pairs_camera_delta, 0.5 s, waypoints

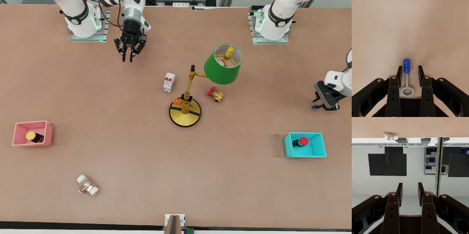R -211 -254 958, -7 97 -23, 100 7 -3, 29. L 701 -66 1086, -4 34 94, -30 -90 31, 34. Camera 1027, 0 -34 -94

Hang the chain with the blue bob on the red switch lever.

R: position x=+0 y=+0 z=+0 rotation rx=-0.1 ry=-0.2 rz=+0.1 grip=+1 | L: position x=-2 y=+10 z=+6 rotation rx=-1.0 ry=-0.8 rz=+0.4 grip=+1
